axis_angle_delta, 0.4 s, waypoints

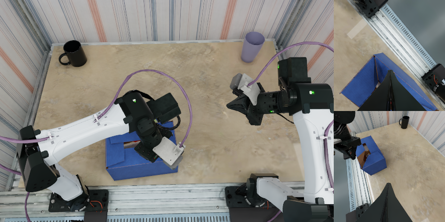R 201 -191 305, 31 70 -64, 91 -42 -1, 0. L 92 13 193, -23 -26 -94, -76 65 0, 0. Camera -169 -2 936, 50 0 -87, -2 -100 -1

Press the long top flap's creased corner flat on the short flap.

right position: 0.0 0.0 0.0; rotation: -0.54 0.73 -0.42 0.1
left position: 0.6 -0.4 -0.1; rotation: -0.88 0.02 0.48 0.5
